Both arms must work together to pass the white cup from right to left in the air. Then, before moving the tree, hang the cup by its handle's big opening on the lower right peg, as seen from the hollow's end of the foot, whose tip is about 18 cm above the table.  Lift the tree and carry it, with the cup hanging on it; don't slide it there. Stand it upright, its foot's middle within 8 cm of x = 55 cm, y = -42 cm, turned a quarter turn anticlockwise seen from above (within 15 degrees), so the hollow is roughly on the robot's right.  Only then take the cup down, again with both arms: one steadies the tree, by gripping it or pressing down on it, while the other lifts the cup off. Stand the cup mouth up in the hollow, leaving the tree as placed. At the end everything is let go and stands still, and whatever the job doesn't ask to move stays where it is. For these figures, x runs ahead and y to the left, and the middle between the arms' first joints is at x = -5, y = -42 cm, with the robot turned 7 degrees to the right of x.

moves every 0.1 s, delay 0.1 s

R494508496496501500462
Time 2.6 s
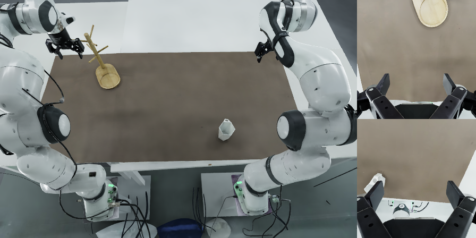C563 R608690428504599489599497515088e602638318 L372690431498600495600502507088e389641318

R489517491493502500462
R481527485488504501462
R476535482485505501477
R473538481484506501492
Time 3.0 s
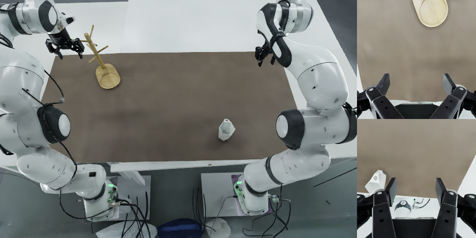C563 R605696424505598480599498514050e602639320 L372690431498600495600502507088e389641318

R471538481484506501500
R471538479483506502500
R471537478483507502500
R478526483488506502500
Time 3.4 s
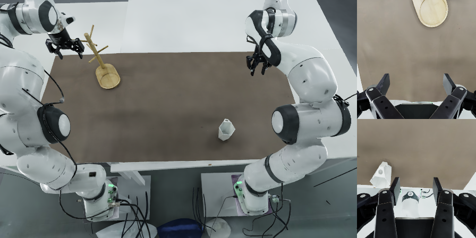C563 R598706419504594466600499510050e600640325 L372690431498600495600502507088e389641318

R478526483488506502500
R476527481486506502500
R473531478484506502500
R478525483488505501500
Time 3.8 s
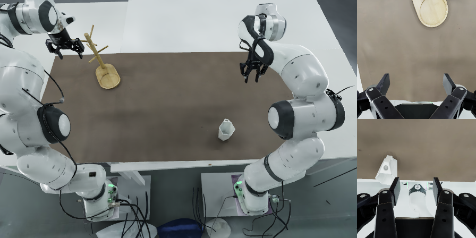C563 R592716414502587452600501505050e598642331 L372690431498600495600502507088e389641318

R477527484487505501500
R475529481486506501500
R472532478484507502500
R478525483488505501500
